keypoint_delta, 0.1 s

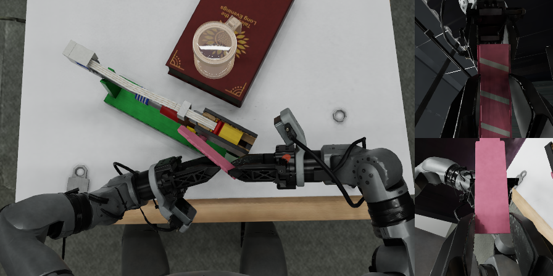R 46 735 88, -98 21 0, 19 86 48, 31. L 12 741 92, 92 -32 22, 18 86 48, 25. Camera 952, 0 98 18, 100 0 0

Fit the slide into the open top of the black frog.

R500500500506526515494473486 L501498501494477488503520512
